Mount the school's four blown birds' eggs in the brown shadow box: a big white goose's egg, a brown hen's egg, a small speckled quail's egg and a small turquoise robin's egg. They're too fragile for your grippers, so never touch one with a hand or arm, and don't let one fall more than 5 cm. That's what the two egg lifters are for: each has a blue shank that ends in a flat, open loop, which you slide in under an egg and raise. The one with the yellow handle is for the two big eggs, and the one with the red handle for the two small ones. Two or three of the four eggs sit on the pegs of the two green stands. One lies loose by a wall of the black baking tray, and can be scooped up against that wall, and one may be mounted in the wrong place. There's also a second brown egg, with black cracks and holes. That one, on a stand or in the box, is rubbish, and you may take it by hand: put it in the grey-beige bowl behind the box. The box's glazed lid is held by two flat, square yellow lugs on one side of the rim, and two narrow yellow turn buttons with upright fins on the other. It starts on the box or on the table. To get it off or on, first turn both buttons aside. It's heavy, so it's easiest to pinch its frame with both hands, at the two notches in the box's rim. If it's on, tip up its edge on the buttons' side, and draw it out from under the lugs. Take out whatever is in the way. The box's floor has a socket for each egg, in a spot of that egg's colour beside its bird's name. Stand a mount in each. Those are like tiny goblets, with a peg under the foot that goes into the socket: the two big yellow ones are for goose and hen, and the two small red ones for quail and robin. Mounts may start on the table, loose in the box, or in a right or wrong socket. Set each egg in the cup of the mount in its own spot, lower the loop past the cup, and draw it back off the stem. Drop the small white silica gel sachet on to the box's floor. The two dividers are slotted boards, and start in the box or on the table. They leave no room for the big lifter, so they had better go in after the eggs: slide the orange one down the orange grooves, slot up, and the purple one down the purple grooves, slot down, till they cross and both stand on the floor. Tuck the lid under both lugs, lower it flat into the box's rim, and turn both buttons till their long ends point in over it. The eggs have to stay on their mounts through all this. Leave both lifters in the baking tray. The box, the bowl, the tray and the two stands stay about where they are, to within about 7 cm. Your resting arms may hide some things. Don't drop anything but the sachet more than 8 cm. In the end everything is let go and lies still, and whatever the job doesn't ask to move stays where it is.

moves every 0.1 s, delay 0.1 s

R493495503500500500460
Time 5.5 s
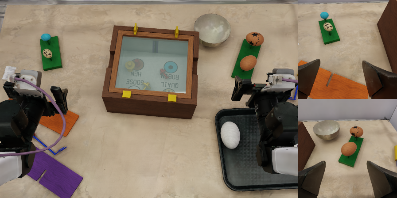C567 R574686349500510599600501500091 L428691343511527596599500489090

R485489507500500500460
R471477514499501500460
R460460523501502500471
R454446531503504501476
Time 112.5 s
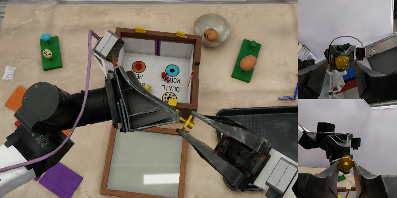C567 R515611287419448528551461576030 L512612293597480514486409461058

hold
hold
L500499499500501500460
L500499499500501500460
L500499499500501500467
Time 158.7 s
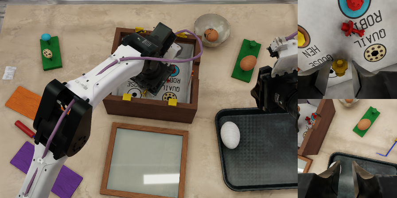C567 R567665329480565574597500526025 L500709349515597520580500440043

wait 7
L499499500500500500479
L499499500500500500479
L499499500500500500484
L499499499500501500493
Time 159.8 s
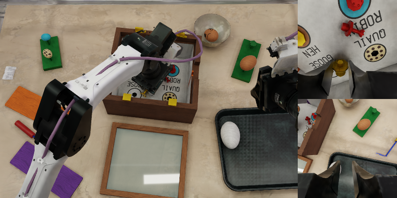C567 R567665329480565574597500526025 L500709349515597521580500440030

L499499499500501500493
L499499499500500500493
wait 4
R495498491502496496500 L499490499
R491497482503493493500 L498481498
R488495468505488489500 L498469497499501500490
R485495457506483486500 L499456498
R490504461503486487500 L500458500
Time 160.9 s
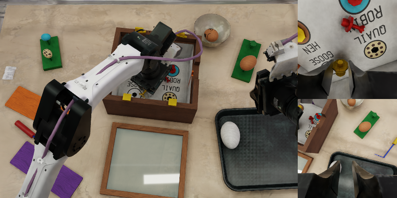C567 R564661325478561576595494532025 L500706349514597519580500440030

R492511459501486485527 L504460496501500496490
R492515458499485482527 L507464492499499494490
R495518466498488485520 L508473493499499494490
R497515468499489485500 L518468492499498489490
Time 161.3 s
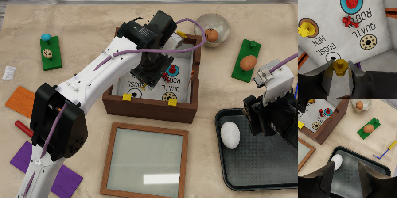C567 R560657314473558577587480546052 L500696349516596521580500440030

R501516472499491485500 L525463489498497486490
R499516470499490484500 L531458487498496483490
R498516470500488484500 L536453484497496481490
R501514472501490484500 L536454480495496480490
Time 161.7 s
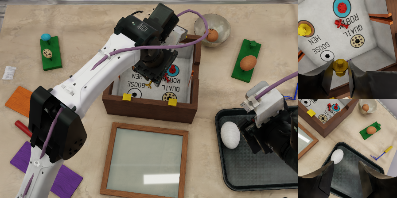C567 R557656305469557576578469555052 L505688347525594521581491442030

R502515474501490484500 L536454478493496479490
R504516483499494487500 L527466482494497484490
R505516485499495486500 L526468478492497484490
R504515485501494485500 L528468473490498484490
